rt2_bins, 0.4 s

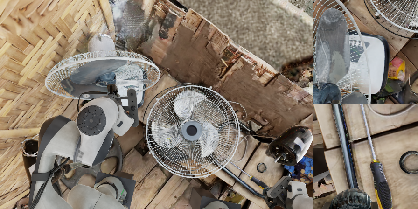R 197 -478 222, 1 12 -99, 79 -61 -7, 41. L 433 289 555, 26 3 -97, -92 -29 -26, 39. Camera 330 120 1469, 14 3 -99, 22 -98 0

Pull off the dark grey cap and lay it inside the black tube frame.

0 130 96 107 126 126 106 251 145 107 106 140 137 124 140
